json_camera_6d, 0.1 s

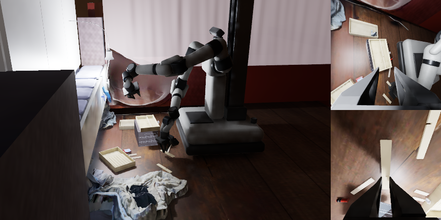R -3 251 1842, 1 94 34, -77 22 -60, 17. L -182 -88 1907, 36 51 78, 90 -41 -14, 36. Camera 913, 0 -94 -34
{"right": {"position": [-0.003, 0.251, 1.842], "rotation": [0.635, 0.254, -0.729, -0.773, 0.218, -0.596], "gripper": 0.017}, "left": {"position": [-0.182, -0.088, 1.907], "rotation": [-0.246, -0.758, 0.604, 0.902, -0.408, -0.144], "gripper": 0.036}}

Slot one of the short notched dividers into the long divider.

{"right": {"position": [-0.009, 0.214, 1.842], "rotation": [0.562, 0.178, -0.808, -0.821, 0.236, -0.519], "gripper": 0.010}, "left": {"position": [-0.182, -0.088, 1.907], "rotation": [-0.246, -0.758, 0.604, 0.902, -0.408, -0.143], "gripper": 0.038}}
